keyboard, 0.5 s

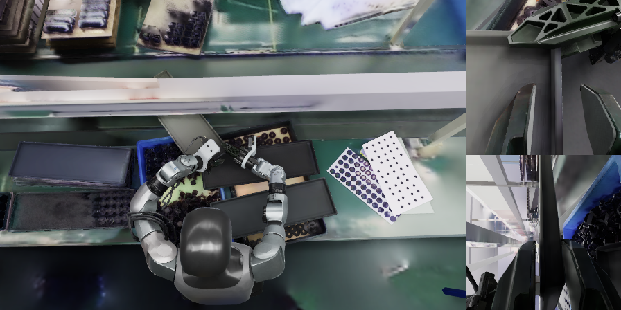R -32 980 393, -83 5 55, 5 100 -1, 17. L -48 976 350, 64 65 41, 57 -4 -82, 32. Camera 1110, 0 94 35, 100 0 0

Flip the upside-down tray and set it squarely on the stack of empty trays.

R> f2 x17 L> w1 q1 x32
